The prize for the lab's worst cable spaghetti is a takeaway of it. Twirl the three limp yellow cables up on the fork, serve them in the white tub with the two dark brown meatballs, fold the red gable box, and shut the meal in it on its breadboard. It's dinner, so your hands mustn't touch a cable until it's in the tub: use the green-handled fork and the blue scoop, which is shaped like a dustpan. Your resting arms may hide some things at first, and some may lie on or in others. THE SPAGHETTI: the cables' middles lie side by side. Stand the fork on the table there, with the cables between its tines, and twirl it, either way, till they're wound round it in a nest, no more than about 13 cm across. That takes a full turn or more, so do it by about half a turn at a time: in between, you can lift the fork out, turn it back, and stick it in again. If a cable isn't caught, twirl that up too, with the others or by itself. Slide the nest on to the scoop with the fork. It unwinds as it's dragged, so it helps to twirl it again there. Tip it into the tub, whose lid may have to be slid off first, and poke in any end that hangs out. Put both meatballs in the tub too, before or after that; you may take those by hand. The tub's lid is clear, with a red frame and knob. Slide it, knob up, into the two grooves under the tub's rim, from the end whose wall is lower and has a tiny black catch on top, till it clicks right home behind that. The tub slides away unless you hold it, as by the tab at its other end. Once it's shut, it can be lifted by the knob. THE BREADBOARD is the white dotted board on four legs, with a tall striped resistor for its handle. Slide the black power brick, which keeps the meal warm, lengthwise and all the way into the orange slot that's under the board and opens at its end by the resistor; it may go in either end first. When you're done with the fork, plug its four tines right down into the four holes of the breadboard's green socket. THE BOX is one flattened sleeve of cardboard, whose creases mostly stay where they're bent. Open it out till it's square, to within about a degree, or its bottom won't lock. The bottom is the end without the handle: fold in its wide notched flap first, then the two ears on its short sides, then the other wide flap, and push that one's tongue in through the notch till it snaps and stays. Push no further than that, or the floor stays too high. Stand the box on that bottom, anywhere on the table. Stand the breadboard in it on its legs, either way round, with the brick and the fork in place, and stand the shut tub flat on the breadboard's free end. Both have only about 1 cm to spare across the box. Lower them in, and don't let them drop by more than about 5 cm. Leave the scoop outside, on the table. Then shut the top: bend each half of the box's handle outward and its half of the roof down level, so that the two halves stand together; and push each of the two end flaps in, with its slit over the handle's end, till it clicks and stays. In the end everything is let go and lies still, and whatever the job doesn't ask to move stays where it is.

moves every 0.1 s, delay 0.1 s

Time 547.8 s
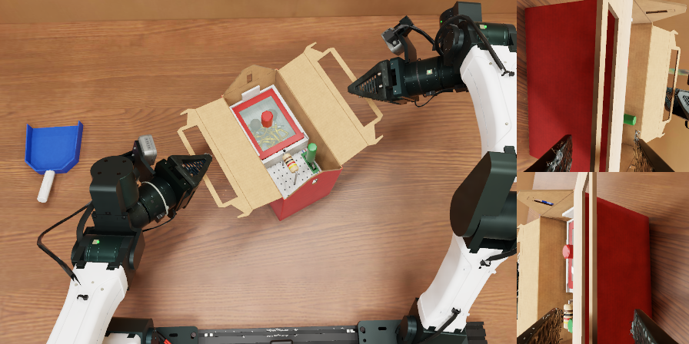C571 R545680350419557510557576531040 L478684316563542566536410522039

R497500498
R497500498
R497500498
R497500498
R498500498
R498500499
hold
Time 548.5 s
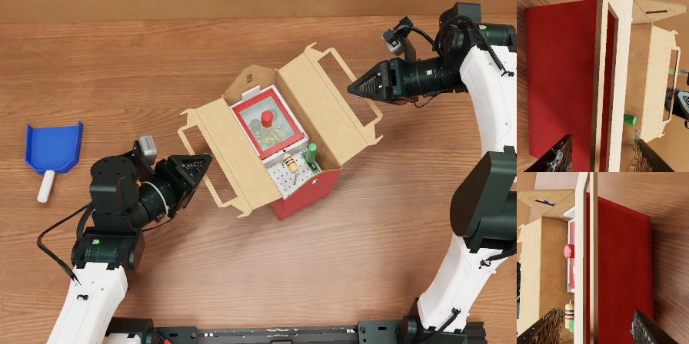C571 R545680350418557510557576531040 L478684316563542566536410522039

hold
hold
R499500499499500500460 L500501500500500500460
R499500499499500500460 L499500500500500500460
R499500500500500500486 L500500500499500500486
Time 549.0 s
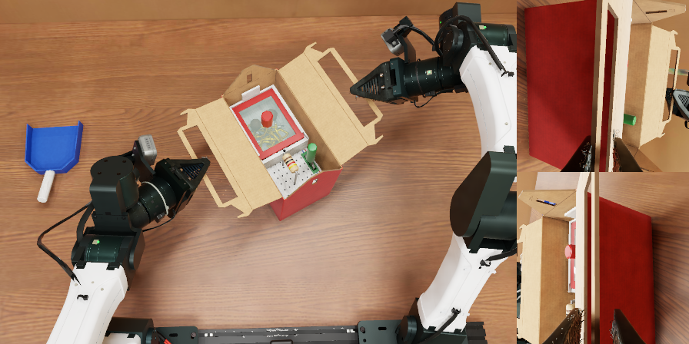C571 R545680350418556510556577531010 L478684316563541566536410522009

hold
hold
hold
L503489504497500506497
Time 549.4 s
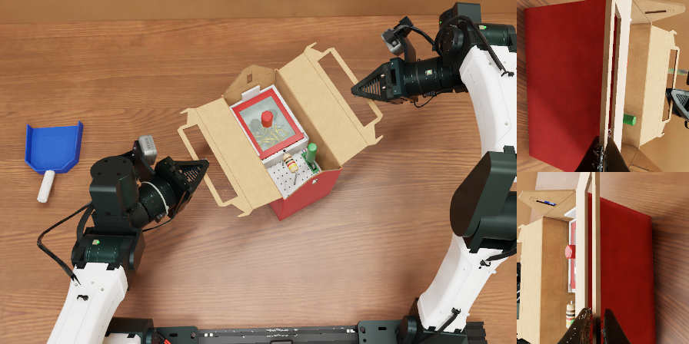C571 R545680349418556510556577531004 L478684316563541566537410522004

L506477508496500511497
L510466511494500515497
L511465512493500517498
L514466514494499514498
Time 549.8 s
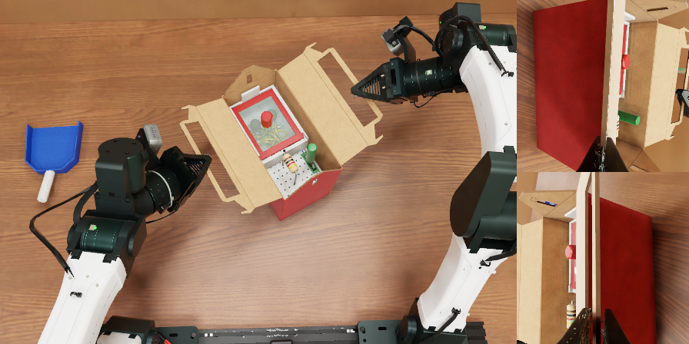C571 R545680349418556510556577530004 L481677317555558560551420531002

L517468515496499511498
L521472517497499508498
L524474519498499507498
L527479521498499506498
